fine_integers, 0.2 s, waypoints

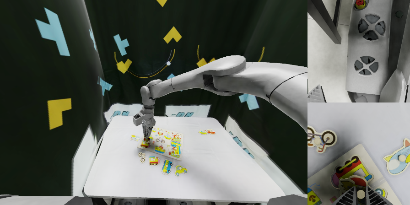R 335 69 55, -6 7 -100, 77 64 0, 11. L -117 216 -151, 24 -1 -97, 12 -99 4, 119. Base. Camera -118 24 598, 86 -1 -51, -1 -100 1
33541,6859,5524,-13026,-27630,-579,1053,-11676,21560,-15117,30847,1928,3756,11866,0,0,0

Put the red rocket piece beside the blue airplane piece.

32773,9090,5506,-12351,-27907,-522,0,-11667,21546,-15108,30840,1926,3755,11930,-7,-9,-1
